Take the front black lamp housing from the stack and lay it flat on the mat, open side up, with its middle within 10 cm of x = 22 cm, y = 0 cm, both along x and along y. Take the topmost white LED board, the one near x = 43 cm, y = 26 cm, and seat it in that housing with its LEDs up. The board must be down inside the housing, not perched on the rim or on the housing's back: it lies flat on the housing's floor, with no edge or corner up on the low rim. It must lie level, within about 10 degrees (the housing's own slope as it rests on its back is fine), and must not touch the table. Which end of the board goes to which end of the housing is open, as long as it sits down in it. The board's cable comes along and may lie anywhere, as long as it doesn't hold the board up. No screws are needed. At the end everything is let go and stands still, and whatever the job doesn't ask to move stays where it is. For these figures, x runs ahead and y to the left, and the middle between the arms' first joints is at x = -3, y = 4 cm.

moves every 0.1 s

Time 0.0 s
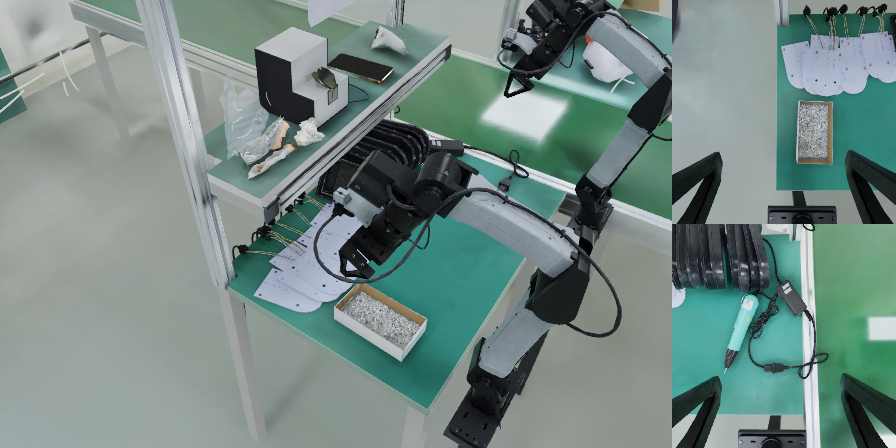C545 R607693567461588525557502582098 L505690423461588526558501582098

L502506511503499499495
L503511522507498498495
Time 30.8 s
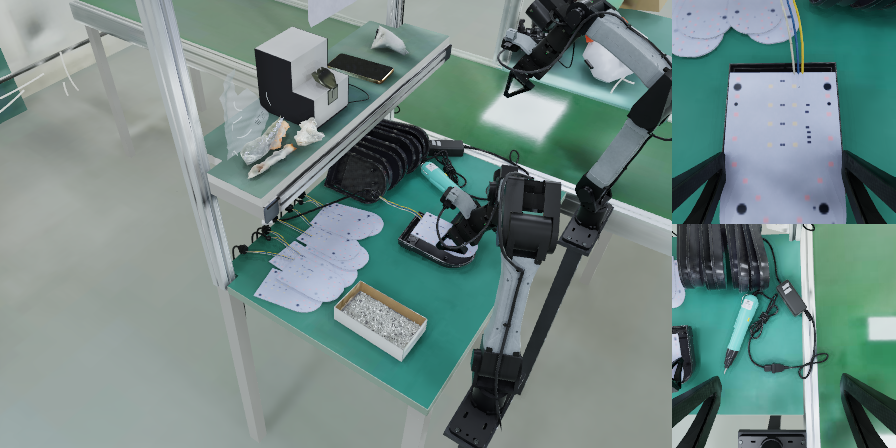C545 R607693567461588525557502582098 L563752496443576533552502585091

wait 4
L496504501500500499490
L493506502
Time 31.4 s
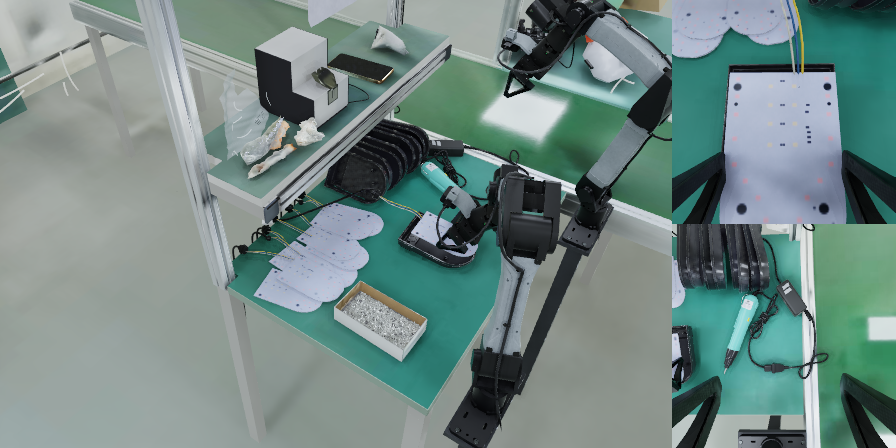C545 R607693567461588525557502582098 L563752497443575533552502585091

L493507503501501498490
L493510502
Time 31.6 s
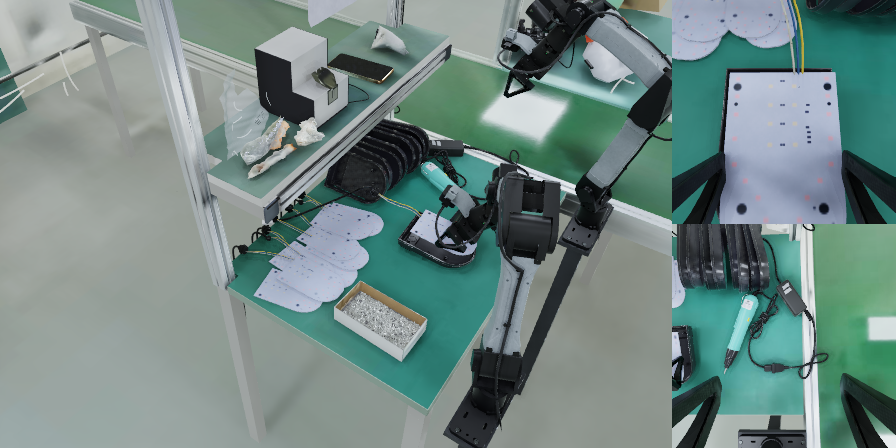C545 R607693567461588525557502582098 L562752498443575534552500586091

L493514500
L495516498
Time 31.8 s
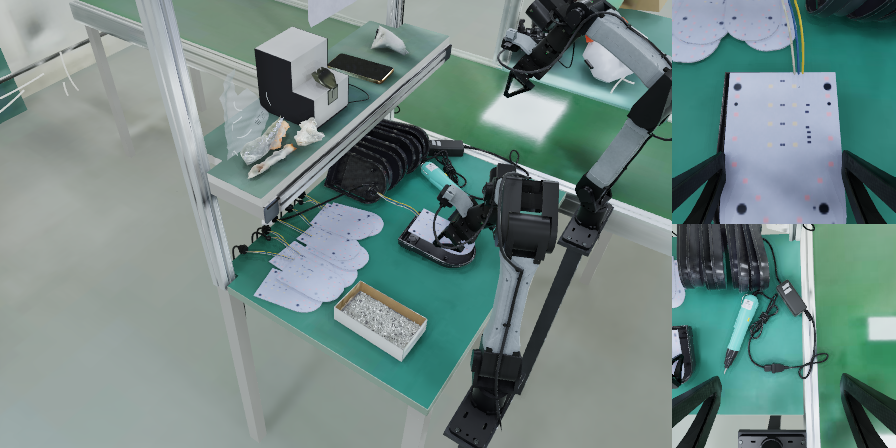C545 R607693567461588525557502582098 L561752499443574535552499586091

L497518497
L498519497498501498490
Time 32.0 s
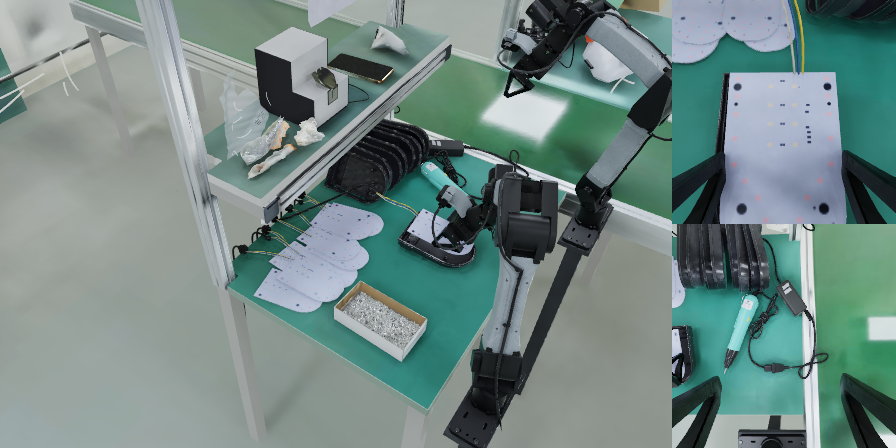C545 R607693567461588525557502582098 L561752499443574536552498585091

L499520496498501498490
L499519496497501498490
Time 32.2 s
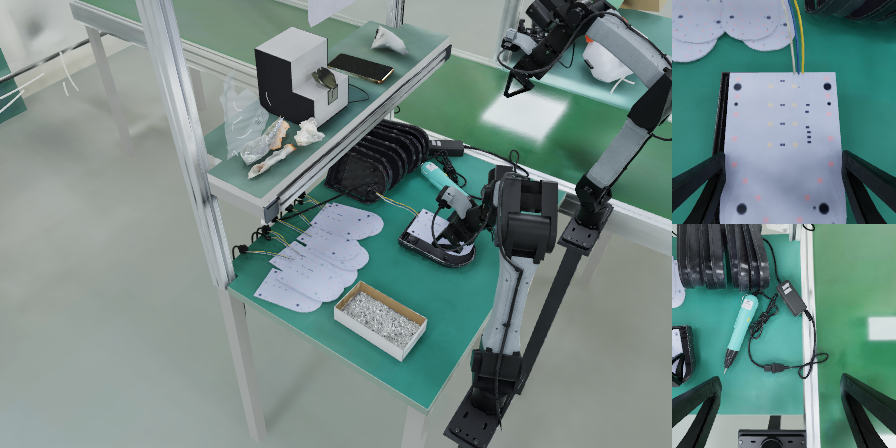C545 R607693567461588525557502582098 L561753499444574537552497585091

L499518495496501498490
L499516495496501498490
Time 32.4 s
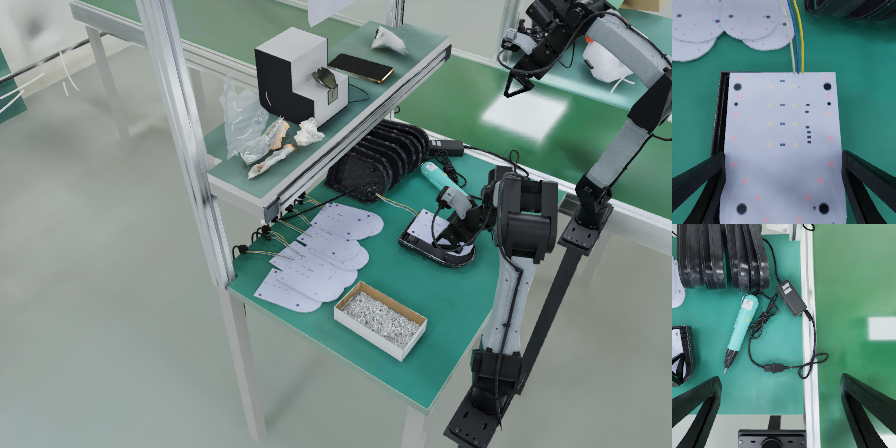C545 R607693567461588525557502582098 L561753499444574537552497585091

L499517495496501499490
L499517495496501499490
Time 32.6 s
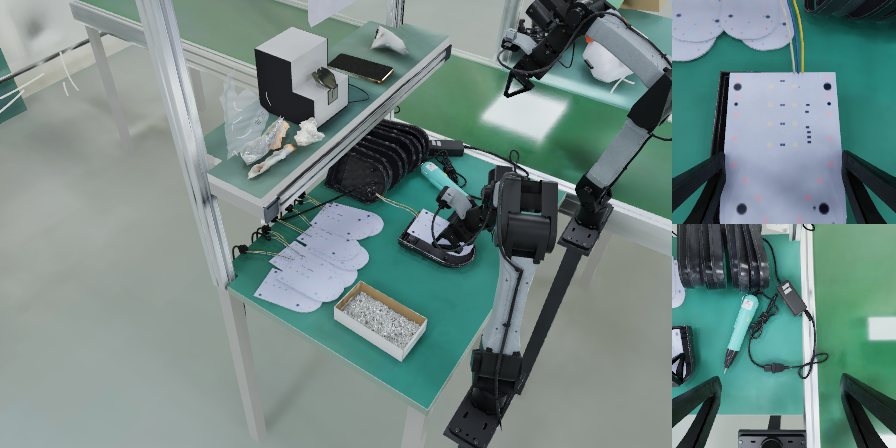C545 R607693567461588525557502582098 L561753499444574537552497585091

L499517495496501499490
L499515495496501499490
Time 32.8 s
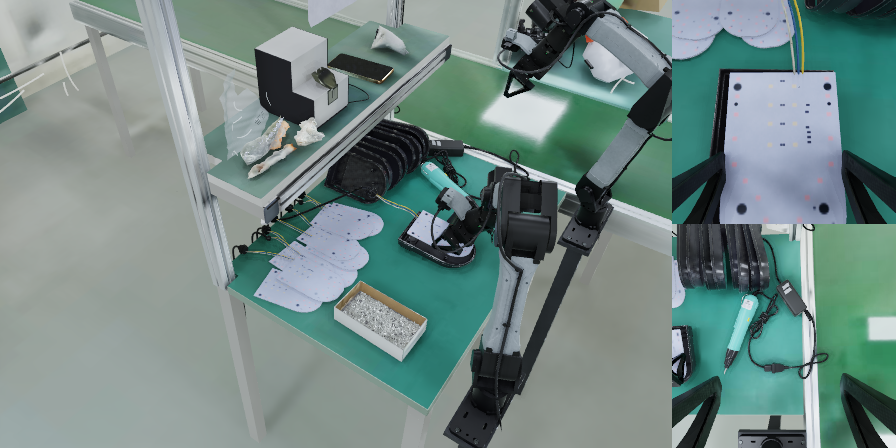C545 R607693567461588525557502582098 L561754499444575537552497585091

L499513496496501499490
L500510497497500499490
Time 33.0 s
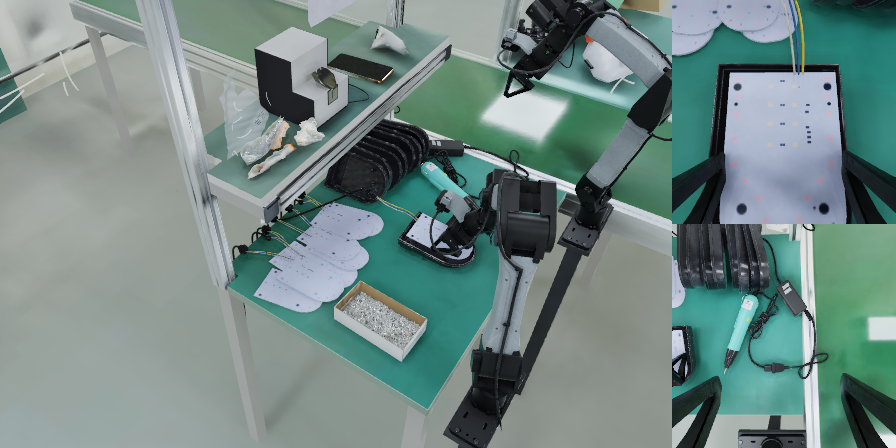C545 R607693567461588525557502582098 L560756498445576535553499585091

L500506498
L500502499
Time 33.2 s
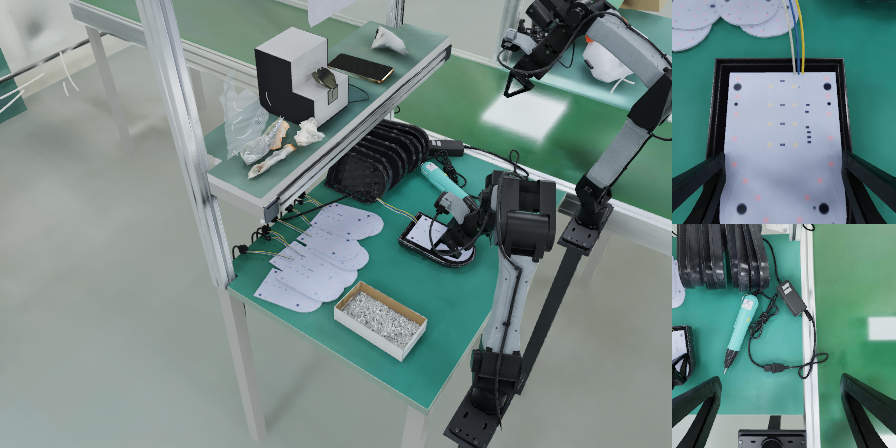C545 R607693567461588525557502582098 L561757498445576535553499585091

hold
hold
hold
